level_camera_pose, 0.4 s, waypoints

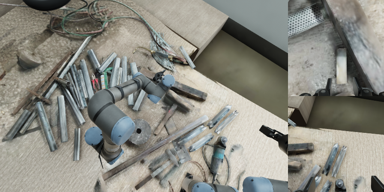R 552 713 84, 22 86 46, 89 1 -45, 87. L 150 1180 474, 2 97 24, 77 -17 62, 37. Camera 1258, 0 95 33, 100 0 0
R638678271522586546589501455087 L538795368502597524577483562037

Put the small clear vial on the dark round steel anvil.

L539811372508600506578490562037
